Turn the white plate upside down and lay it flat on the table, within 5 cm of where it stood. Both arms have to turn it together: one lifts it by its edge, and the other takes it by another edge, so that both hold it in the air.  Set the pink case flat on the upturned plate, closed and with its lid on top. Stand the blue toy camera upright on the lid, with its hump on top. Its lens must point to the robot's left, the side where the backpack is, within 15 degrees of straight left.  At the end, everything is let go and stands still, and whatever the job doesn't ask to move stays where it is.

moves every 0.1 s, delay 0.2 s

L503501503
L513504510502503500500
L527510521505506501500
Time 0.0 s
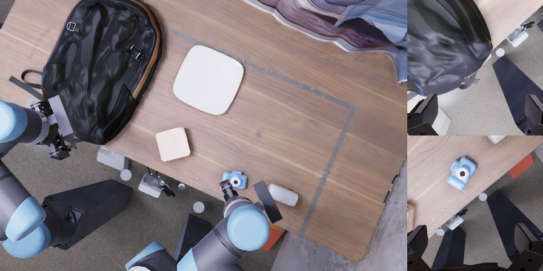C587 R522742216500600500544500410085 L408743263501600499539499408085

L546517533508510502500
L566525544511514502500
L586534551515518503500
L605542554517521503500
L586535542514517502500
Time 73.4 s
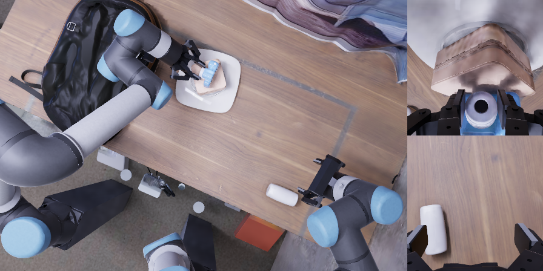C587 R577767235470594517551501586085 L499792316566570471540500592031

L499501500500500500520
L499501500500500500517
hold
hold
hold
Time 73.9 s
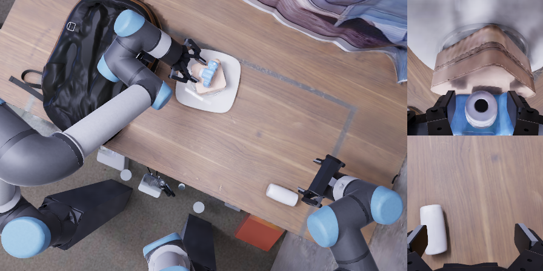C587 R577767235470594517551501586085 L499792316566570471540500592051

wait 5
L497495501
L494490503
L491486504
L490481505500500500507
L490478505500500499507
L491477505500500499507
L491475505500500499521
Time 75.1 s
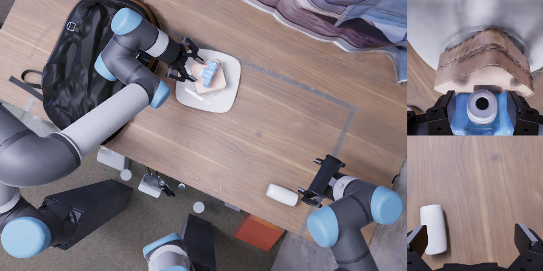C587 R577767235470594517551501586085 L497791316565570471540501592051

L492473505501500499515
L493473505501500500514
L493472505501500500527
L493472505501500500516
L493472505501500499513
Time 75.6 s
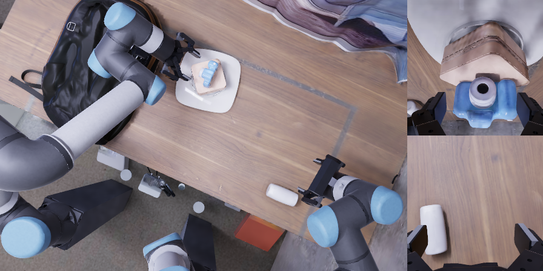C587 R577767235470594517551501586085 L494784317566570471540501592072

L495478504501500499513
L497483503
L499488502
L500491502
L501493501
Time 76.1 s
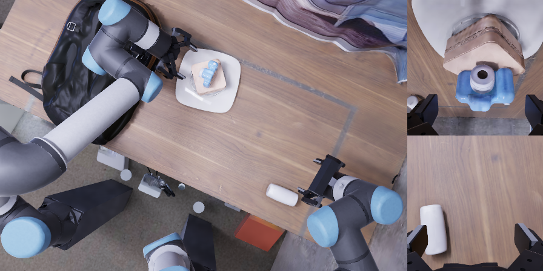C587 R577767235470594517551501586085 L492780318566570471540501592085

L501496501
L501498500
hold
hold
hold
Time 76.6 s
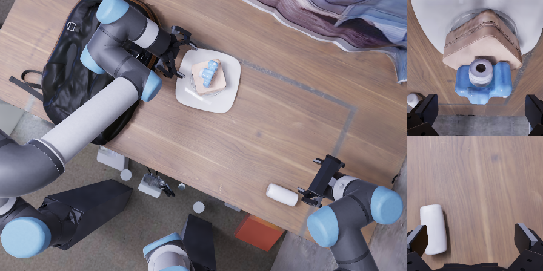C587 R577767235470594517551501586085 L492777319566569472540500592085

hold
hold
hold
L500502500
L500502500
L500502500
L500502500
L500502500
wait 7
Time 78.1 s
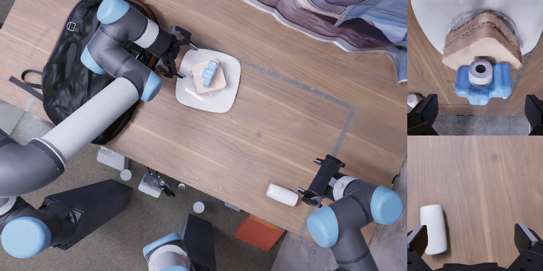C587 R577767235470594517551501586085 L492778319566569471540500592085

hold
hold
hold
hold
hold
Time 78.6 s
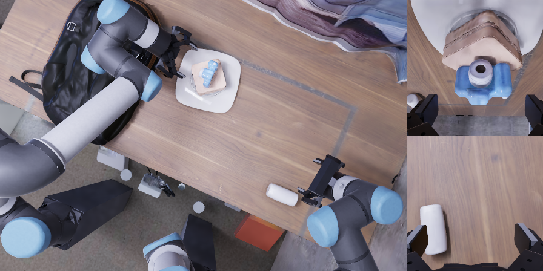C587 R577767235470594517551501586085 L492778319566569471540500592085

done
